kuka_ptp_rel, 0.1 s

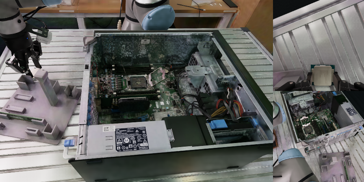R joints 12 -74 127 -142 -91 -144, 226 -415 21, 0 0 -100, -92 40 0, 46. Camera 749 -133 505, -63 13 -77, 13 99 7

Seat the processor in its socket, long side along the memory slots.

PTP_REL {A1 0.00, A2 0.06, A3 0.02, A4 -0.08, A5 0.00, A6 0.00}
GRIP(45.4)
